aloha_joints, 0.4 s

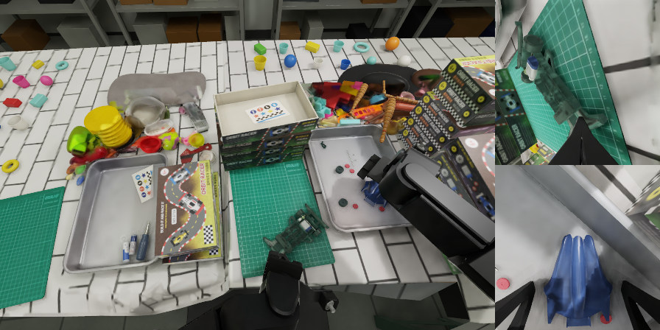R joints -12 34 35 -99 -40 -78 70, 462 -328 21, 18 -17 -97, -70 -71 0, 92. L joints -9 -11 -62 110 -52 -36 -61, 290 -48 21, 65 -19 -74, -71 21 -67, 0. Torso joints 11. Base. Camera 218 24 566, 50 1 -86, 0 -100 -1
[-0.161, -0.186, -1.081, 1.919, -0.914, -0.626, -1.070, 0.00, -0.210, 0.594, 0.610, -1.722, -0.703, -1.364, 1.220, 0.92, 0.011, 0.000, 0.000, 0.000]

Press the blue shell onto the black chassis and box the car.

[-0.161, -0.189, -1.081, 1.908, -0.914, -0.614, -1.058, 0.00, -0.205, 0.587, 0.610, -1.722, -0.684, -1.365, 1.223, 0.55, 0.011, 0.000, 0.000, 0.000]
